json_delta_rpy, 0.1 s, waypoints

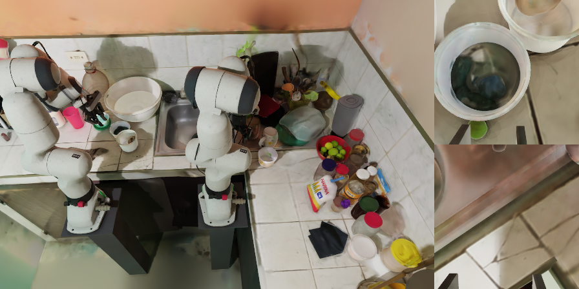R 279 -428 120, -18 0 -98, -54 -83 10, 61. L 448 316 115, -6 -34 -94, -97 25 -2, 39. Camera -599 -267 1189, 62 -3 -78, -5 -100 0

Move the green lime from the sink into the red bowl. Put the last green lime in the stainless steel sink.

{"right": {"position": {"x": -4.9, "y": 82.2, "z": 0.1}, "rotation": {"roll": 3.9, "pitch": -2.2, "yaw": 12.3}}, "left": {"position": {"x": 36.4, "y": 15.6, "z": -25.0}, "rotation": {"roll": -0.9, "pitch": -0.2, "yaw": -1.2}, "grip": 0.44}}
